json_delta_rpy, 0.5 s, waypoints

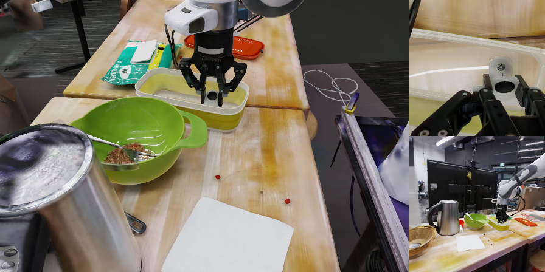R 477 -22 41, 1 1 -100, -99 12 0, 33. Camera 456 563 439, 5 -76 -65, -100 -6 0

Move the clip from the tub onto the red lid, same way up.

{"arm": {"position": {"x": 0.4, "y": -22.3, "z": 91.2}, "rotation": {"roll": -0.6, "pitch": 0.6, "yaw": -3.0}, "grip": 0.00}}
